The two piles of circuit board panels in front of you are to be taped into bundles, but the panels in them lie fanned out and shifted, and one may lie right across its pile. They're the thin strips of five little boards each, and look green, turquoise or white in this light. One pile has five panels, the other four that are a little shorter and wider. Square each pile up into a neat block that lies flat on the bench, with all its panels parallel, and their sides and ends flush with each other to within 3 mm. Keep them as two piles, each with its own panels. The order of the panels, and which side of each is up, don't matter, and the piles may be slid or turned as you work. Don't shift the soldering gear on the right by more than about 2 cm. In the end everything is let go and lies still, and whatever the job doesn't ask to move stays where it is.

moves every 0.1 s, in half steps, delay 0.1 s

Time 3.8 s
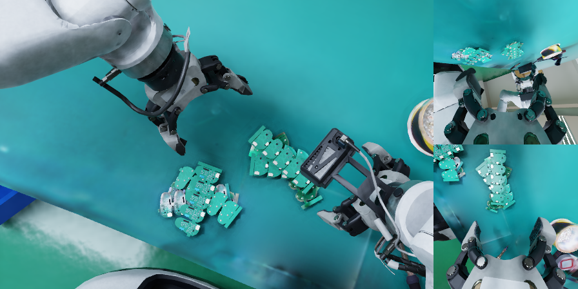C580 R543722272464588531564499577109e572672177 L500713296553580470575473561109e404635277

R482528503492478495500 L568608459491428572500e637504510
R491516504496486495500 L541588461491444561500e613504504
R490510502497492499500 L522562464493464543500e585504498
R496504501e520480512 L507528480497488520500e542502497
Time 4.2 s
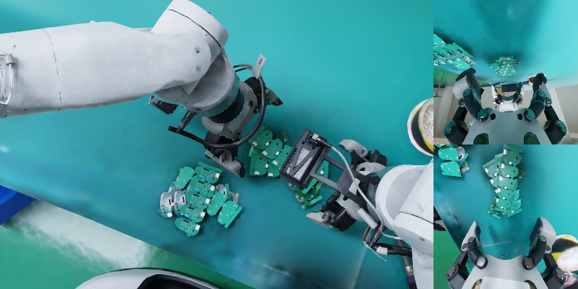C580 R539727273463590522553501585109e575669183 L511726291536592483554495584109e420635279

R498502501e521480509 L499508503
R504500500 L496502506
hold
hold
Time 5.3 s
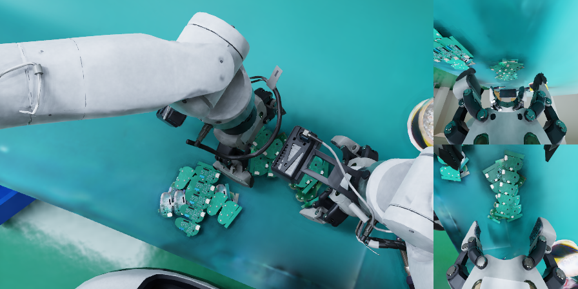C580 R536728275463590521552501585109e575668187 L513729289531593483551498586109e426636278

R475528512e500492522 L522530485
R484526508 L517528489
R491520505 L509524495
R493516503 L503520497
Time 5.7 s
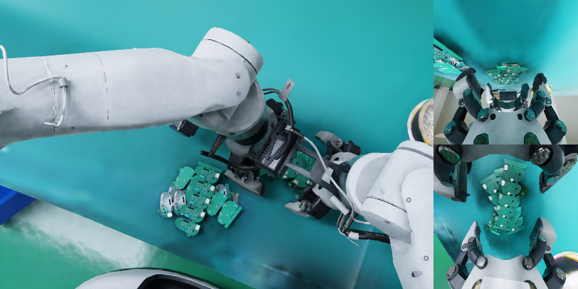C580 R532734277463590521552501585109e574668190 L517734286531593483551498586109e430639276

R496512501 L502514499
R495510498 L500510500
R497508497e508490505 L500508500
R497506497e510490505 L500508500
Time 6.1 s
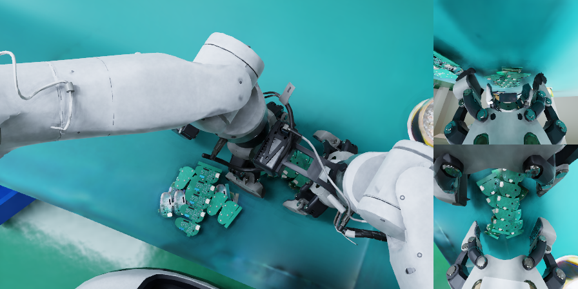C580 R531736278462590522552501585109e573668191 L517736286531594483551498586109e431640276

R504504499 L502506499e505492502
R502504499 L500506500e506490504
R499506498 L498508501
R501506497 L498508501
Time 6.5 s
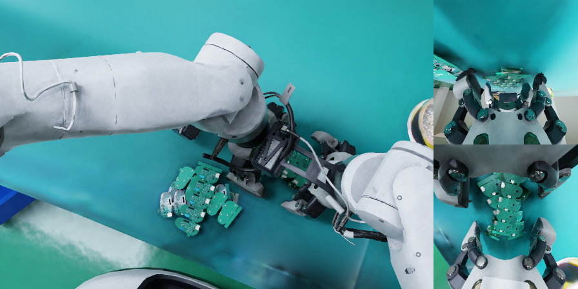C580 R531736278462590522552501585109e574667191 L517736286532593483551498586109e432639276

R501506497 L498508501
R501506497e506494504 L496508501
R500506496e506494504 L496508501
R500506496 L496508500
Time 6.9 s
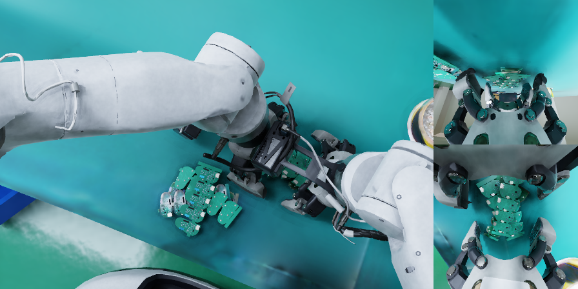C580 R531736278462590522552501585109e575666192 L518736286532593483551498586109e433639276

R500506496 L496508500
R500506496 L496508500
R500506496 L496508500
R500506496 L496508500
R500506496 L496508500
R500506496 L496508500
R500506496 L496508501
R500506496 L496508501
R500506496 L496508500
R500500496 L496502500
R500494496 L496496500
R500494496499500498484 L496494500503500501483
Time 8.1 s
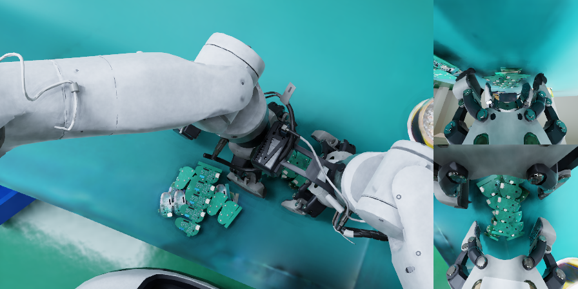C580 R531736278462590521552501585109e575666192 L517736286532593483551498586109e432639276

R498492501500500500484 L499494503502500499483
R498492501501500502477 L500494500500500500477
R500494500500500500484 L499496503500500500485
R504494499500500500476 L495496504500500500477
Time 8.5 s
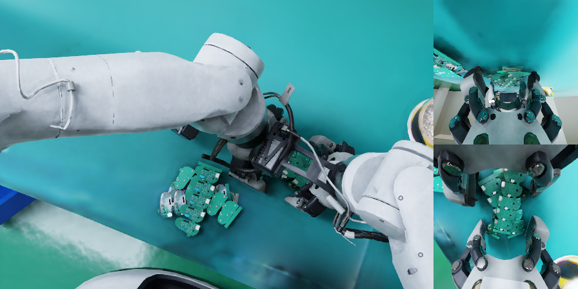C580 R532735277463590521552501585085e576666191 L517735286531594484551498586085e431638277

R507496497500500500483e516486498 L491498505500500500483
R511496496500500500480e518486497 L490498506500500500480
R512498493500500500488 L490500506500500500488
R507498495500500500493 L491500505500500500493
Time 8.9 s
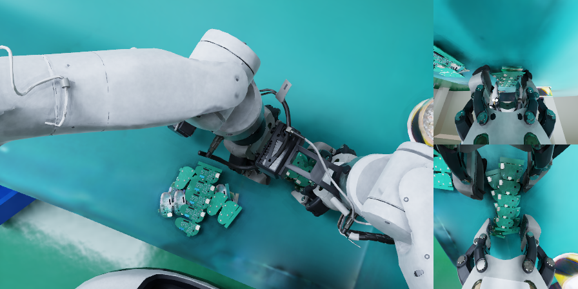C580 R533734277463590521552502585059e577664191 L515735287531594484551498586059e430637277

R505500496500500500490 L494500502500500500490
R503498497500500500491 L494500502500500500491
R502498499501500502488 L496500501500500500488e501488504
R502500499501500502491 L498502501500500500491e502488506
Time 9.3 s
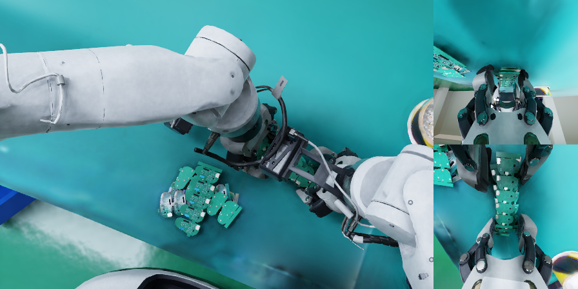C580 R534734276463590521552502585047e578664190 L515734288532593484551498586046e429637277

R503500501500502500486 L497502499500500500487
R503500501500502500490 L499502496500500500490
R500500500500500500494e508490505 L498502494500502500494
Re508490505 L499502496500502500495
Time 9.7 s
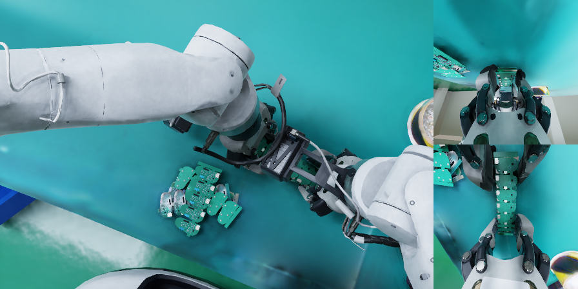C580 R534734276462590521552502585037e578664190 L514734288532594484550497586036e430636278

L499502496498500501495
L499502496498500501495
R500500500500500500506 L499502496500500500505
hold
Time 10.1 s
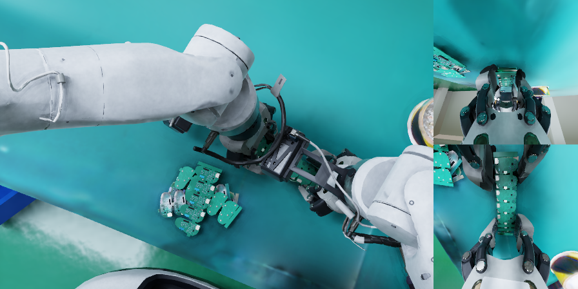C580 R534734276462590521552502585036e579663191 L514734288532593484550497586036e430636278

hold
hold
hold
R500498500500500500514 L499500498500500500514
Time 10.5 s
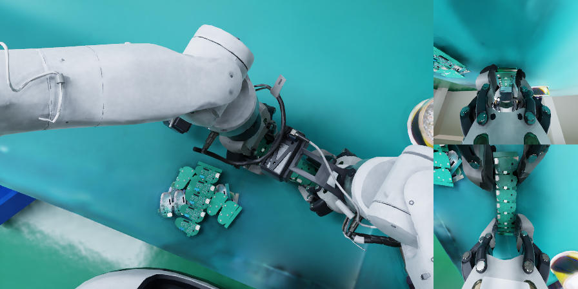C580 R534734276462590521552502585036e579663191 L514734288532593484550497586036e429636278

R500494500 L499496498
R502488499500500500510 L500490500500500500510
R501482502 L499482509
R503476501501504502511 L499476513504504499510
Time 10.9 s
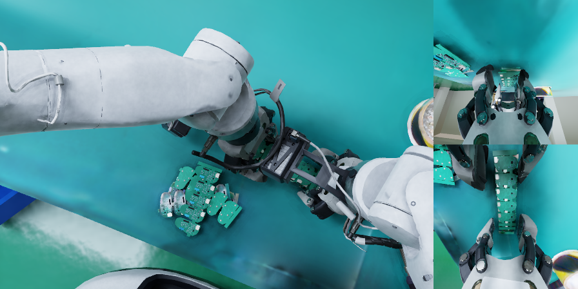C580 R534734275463591520552502585049e580662190 L514734286531594483551499586049e429635278

R507472502500510504511 L498472516507508495510
R514472497495520508505 L495468519511520489500
R516474492492528512500 L486470520515528488500
R521476488489542517487 L480472525523542483487
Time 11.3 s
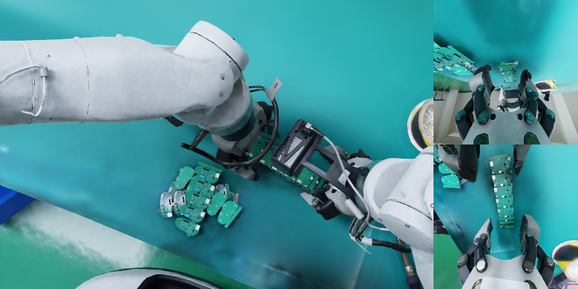C580 R536729274461589522561507579060e582661188 L512730288533593484561492579058e425632280

R524478484484554521487 L477474524528554478487
R534488478481564524470 L468482527531564475470
R538494477479572529476 L463488531534574472476
R531508480477574530469 L468500527536576471469
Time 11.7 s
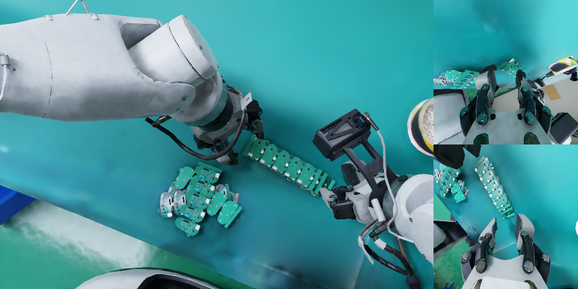C580 R541725271458586529586528544033e584661180 L508726293542590486585466540032e418627282

R520516486479574529481 L478508521537574473481
R507518491481566529484 L488512513533570474484
R503518492482560526494 L495512515532564477494
R497516499486550520500 L500512511525550482500e503514497
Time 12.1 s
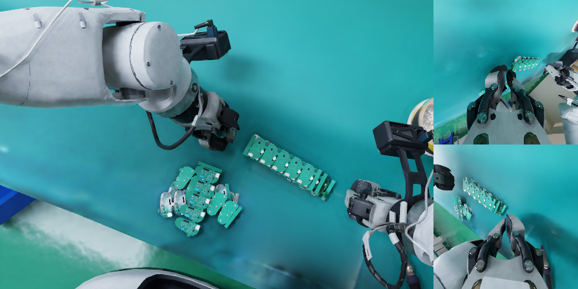C580 R545728268458582538587549490000e583664171 L505728295551584482582446481000e416624282

R492514501489538517500e471528479 L505510509520538484500e502520495
R488512502494524511500e472524489 L511508506510522488500
R489512504497514508500 L510508505506514493500
R491510505500506504500 L510506503505506496500
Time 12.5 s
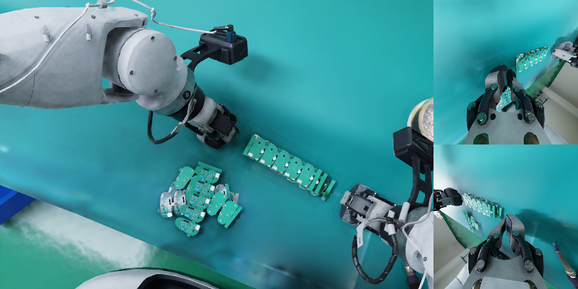C580 R543731268460581542576555466000e579668168 L506731295554582479569443455000e418626282

R492506507 L510504503
R491504505 L512502504
R490504506 L514502503
R486502509 L516498502
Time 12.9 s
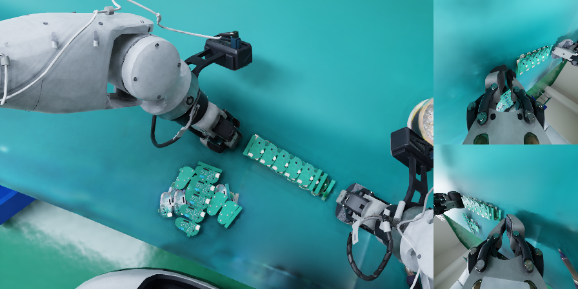C580 R542733269460581543575556464000e577669168 L507733294554582479568443454000e419628281

R485500510 L520496501
R484498515 L521496498
R482498515 L523496498
R482498513 L521496498
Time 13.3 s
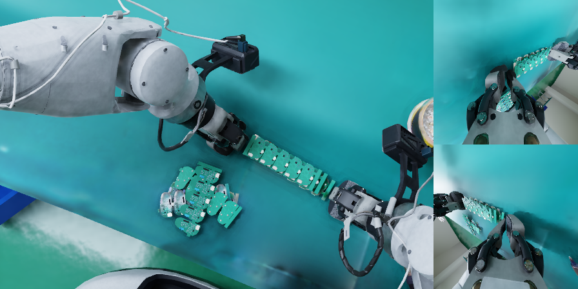C580 R540734270460581543575556464000e576670169 L510733293554582479568443453000e421628281

R483498511 L520496497
R500500500 L500500500500500500500
R500500500 L500500500
L490498508
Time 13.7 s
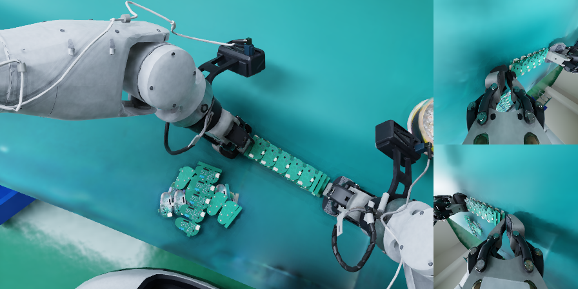C580 R538734271460581543575556465000e575671171 L511733292554582479568443453000e422629281

L490498508
L494498507
L498498505
L498498507
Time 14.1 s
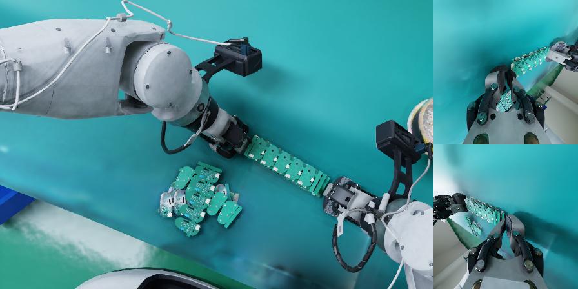C580 R538734272460581543575556465000e575671171 L510733292554582479568443454000e422628281

L498498507
R500498500 L502496510
R500496500 L504492516501500497500
R500496500 L505492513
R496498501 L508494505
R491498505 L513496501
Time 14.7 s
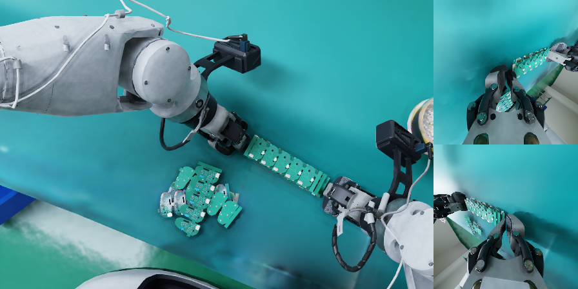C580 R538734272460581543575556465000e575671171 L510733293554582479568443453000e422628281

R491498505 L515496501
R491498505 L515494499
R491498505 L515496499
R491498505 L515496499
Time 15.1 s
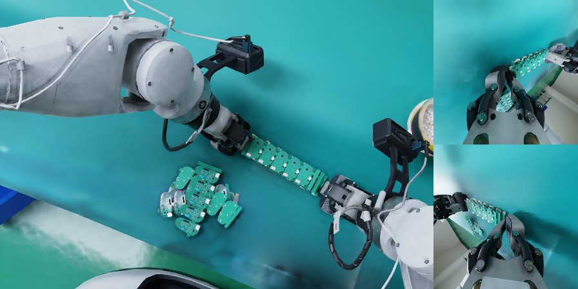C580 R537734272460581543575556464000e575672171 L511733293553582479568444453000e422629281

R491498505 L514496497
R494498502 L511496500
R496498501 L509496501
R496498501 L509496501
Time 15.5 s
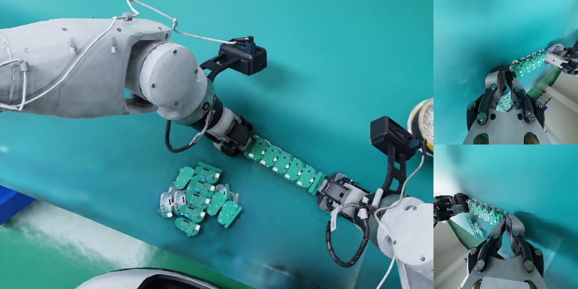C580 R536734273460581543575556464000e574672172 L512733292554582479568443453000e423629281

R496498501 L509496501
R496498501 L509496501
L504496500
L504496500
L503496501
L503496501
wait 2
L495500504
R499500503 L490500508
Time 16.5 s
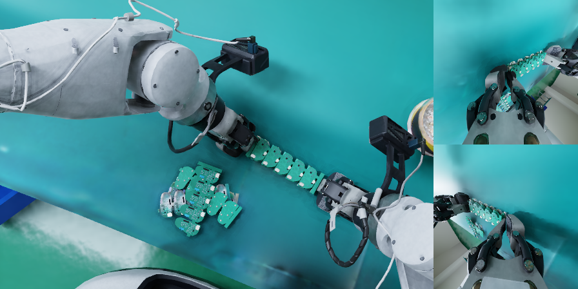C580 R536734273460581543575556465000e574672172 L513733292554581479567443453000e423629281

R504500500 L485500512
R513498495 L483498513
R517490489500496496500 L479490512500492504500
R521482488502490493500 L476484511496486506500
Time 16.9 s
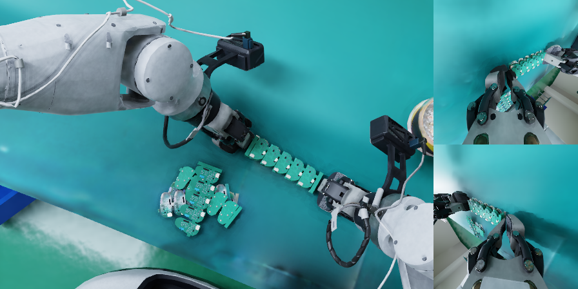C580 R536733273459581543575556465000e575671172 L511732294555581479568443454000e421628281

R516472492508476488518 L484474508488474509518
R515466499511464485518 L493466509482464513518
R508466503514452480537 L502462506477452517537
R505470509519444476527 L507464502474440521527e475508497
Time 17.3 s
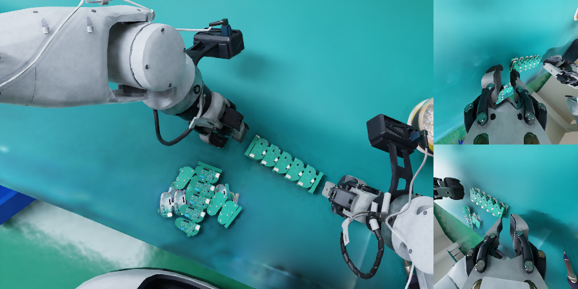C580 R538728271457582539585551486021e579667173 L507728296551584483581446478021e417626282

R500478511522434472533 L514476497470432522533e482528492
R497488514522428468521 L520486490464426523521
R493500515520428469517 L519502488464426524517
R487506518521430471508 L524510489465428526508
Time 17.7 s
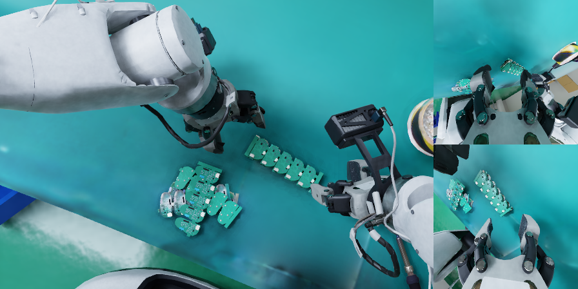C580 R538725272457585530587531538060e583663181 L508724296543589488586463535060e415630281

R491514514520438473500 L519518488468434523500
R490518512517442476500 L517522489471440520500
R491522510513456482500 L512528491479452517500
R491522510510468488500 L511528496485464512500e533506496
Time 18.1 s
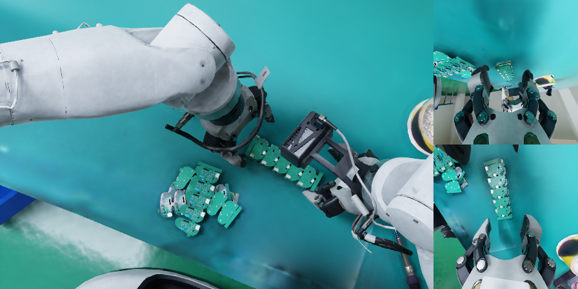C580 R536728275461589522564509577066e582661188 L510728293534593485563489577065e420638278

R495522504507480491500 L507526497490478508500e525498499
R497522503504490494500 L499524503496490506500
R499518503 L499520503497494503500
R500516500 L497520499
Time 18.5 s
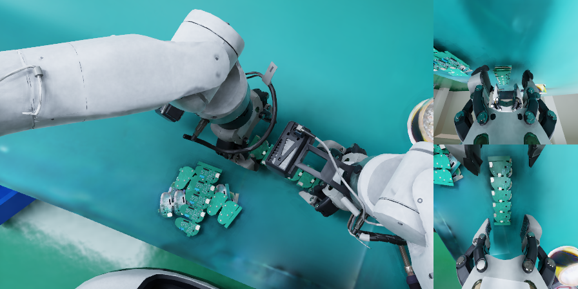C580 R535732277463590522553501585066e580662191 L512732292532593484551497586065e425640277

R502512499500500500488 L497516499501500502488
R501510497498500501488 L497512499500500500488
R502506499498500501481 L498506501500500500481
R502504499500500500487 L498504501501500502487e507486506
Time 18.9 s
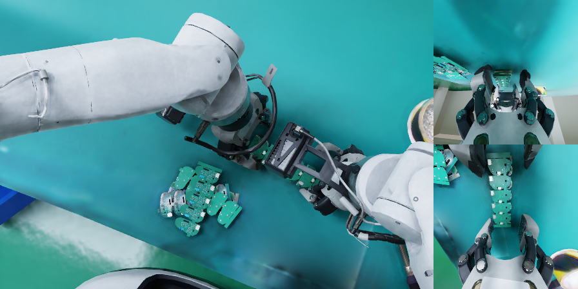C580 R535734277463590521553502585053e580662191 L512734291532593484550498586052e426640276

R502502499500500500488 L498504501501500502488e507482508
R502500499499500498494 L497502503503502501493
R500500496 L493502498
R497500493 L493502492
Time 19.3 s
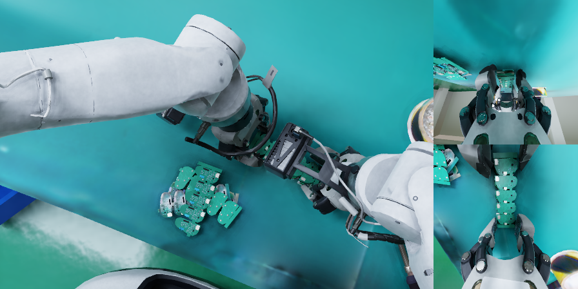C580 R535734277463590521552502585039e580662191 L511734291531594484551497586038e426639277

R496502489 L493502488
R494504485 L492500486
R496502489 L494500490
R500498494 L498500494
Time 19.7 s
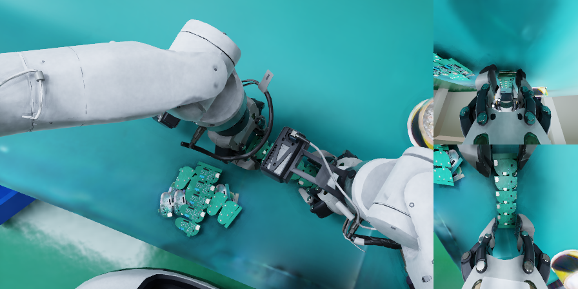C580 R534734275463590521552502585039e580662190 L510734290532594485551497586038e425639277

R504500500 L503500501e511484506
R507500508 L504498505e515482505
R505500507 L503500507
R501500504 L500504504
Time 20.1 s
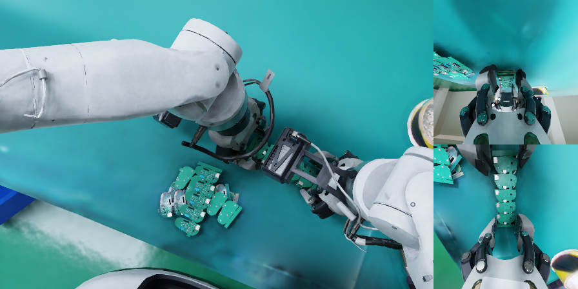C580 R535734275463591520552502585039e580662190 L511734290532594484551497586038e426637278

R501500502501500502490e508492503 L497504499498500501491
R501500502500500500490e508492503 L497502499500500500491
R504500500499500498493 L499502498500500500493
R503500501500502500493 L499502498500500500493
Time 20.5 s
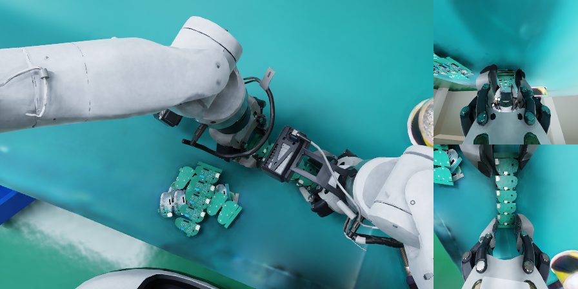C580 R534734275463590521552502585036e581661191 L511734291532594484551497586035e426637278

R502500499500502500493 L497502499500500500493
hold
L499502498500500500504
hold
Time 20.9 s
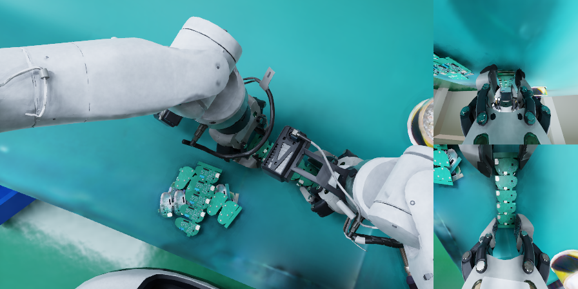C580 R534734275463590521553502585036e581661191 L511734291532593484551497586035e426637278

L498502501500500500490
R501500502500500500514 L500500500500500500514
R501498502500500500505 L499500498500500500506
R500494500500500500512 L500494500500500500513
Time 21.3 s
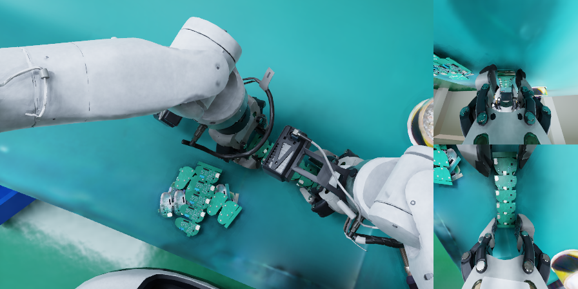C580 R535734276463591521553502585041e581661191 L511734290532593484551497586041e426637278

R497490499500498500508 L501488502500500500508
R498482501502498499517 L501480502500500500517
R500474500502500499513 L501472504500500500512
R494470500501494502507 L497466503499500498508
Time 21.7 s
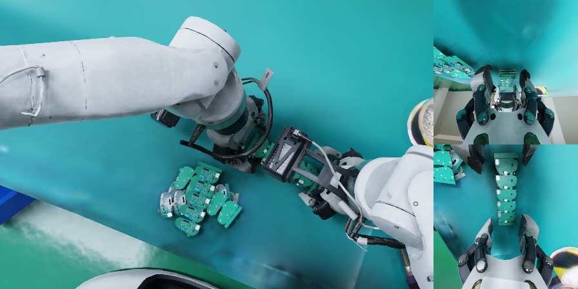C580 R535732275463591521553502585058e581660191 L510732290531594484551498586057e424636278

R487466501501488502500 L490462502
R465466498502464499500 L461462498502496499508
R444466494502442499500 L438460494502494499507
R421472490500420500500 L407464491499494498515
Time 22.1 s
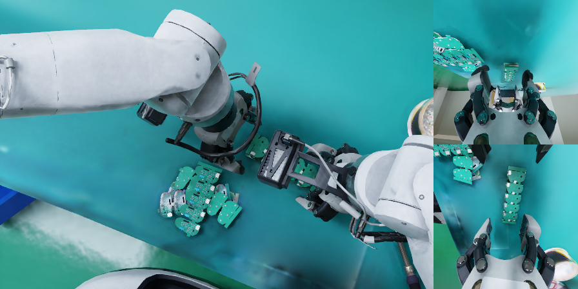C580 R531726274460591513535502594062e582657195 L504726290531594485549498587066e416632280

R411480487500402500500 L391470488499492498512
R405486487501394497500e461266688 L375478488502490499517
R419494478503376490500e395260695 L370484485502490499512
R427502470501358487500e331292680 L374490484499490498517
